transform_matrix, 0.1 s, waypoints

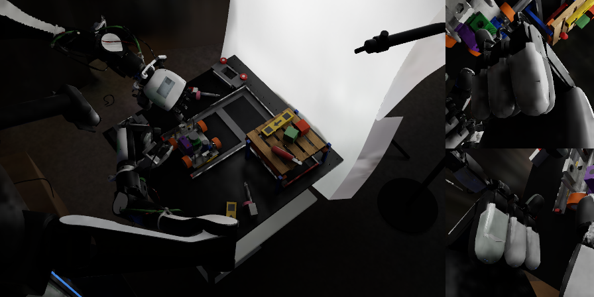R 326 60 85, 73 8 -68, -10 -97 -21, 39, tips 36 103 71, 38 39 77, 23 74 6, 39 72 -7, 54 70 -20. L 387 124 92, -35 -12 -93, 41 -91 -3, 86, tips 30 -129 77, 33 -18 81, 19 -74 13, 34 -73 -1, 48 -73 -14. Camera 27 -540 1142, 33 39 -86, 76 -65 0
right matrix: 0.681 -0.097 0.726 0.326 -0.219 -0.973 0.076 0.060 0.699 -0.211 -0.683 0.085; gripper: 0.039; thumb: 0.036 0.103 0.071; index: 0.038 0.039 0.077; middle: 0.023 0.074 0.006; ring: 0.039 0.072 -0.007; little: 0.054 0.070 -0.020
left matrix: 0.841 0.413 -0.348 0.387 0.396 -0.910 -0.125 0.124 -0.368 -0.032 -0.929 0.092; gripper: 0.086; thumb: 0.030 -0.129 0.077; index: 0.033 -0.018 0.081; middle: 0.019 -0.074 0.013; ring: 0.034 -0.073 -0.001; little: 0.048 -0.073 -0.014

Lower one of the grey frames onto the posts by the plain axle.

right matrix: 0.687 -0.084 0.722 0.323 -0.213 -0.973 0.090 0.062 0.695 -0.215 -0.686 0.085; gripper: 0.047; thumb: 0.036 0.102 0.071; index: 0.038 0.040 0.076
left matrix: 0.607 0.722 -0.332 0.339 0.690 -0.686 -0.230 0.163 -0.394 -0.089 -0.915 0.094; gripper: 0.095; thumb: 0.030 -0.130 0.077; index: 0.032 -0.017 0.081
